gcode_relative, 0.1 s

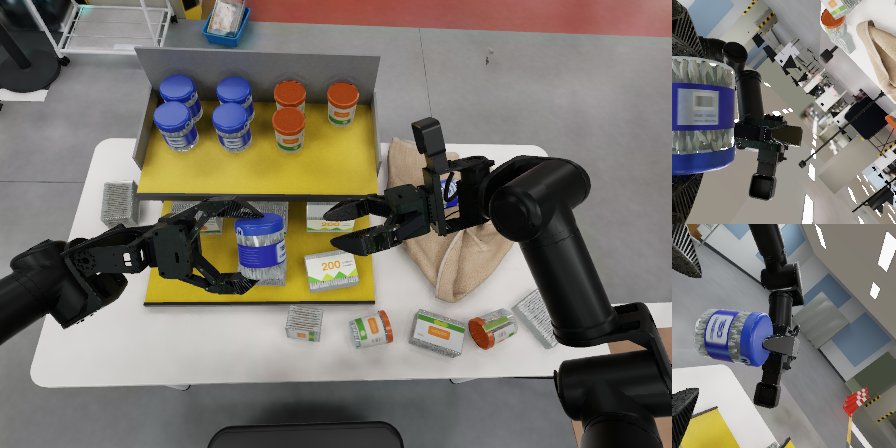R 399 -11 322, -22 96 -14, 74 8 -66, 95. L 387 53 313, 0 -100 8, 73 5 68, 85. Camera 149 -2 866, 44 -6 -89, -2 -100 6

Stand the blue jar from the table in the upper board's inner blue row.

T1 G91 G1 X-1.8 Y0.9 Z0.7 A0.1 B0.3 C0.8 S94.6
T2 G91 G1 X-1.2 Y-2.1 Z1.4 A-0.2 B-0.7 C-0.4 S43.6
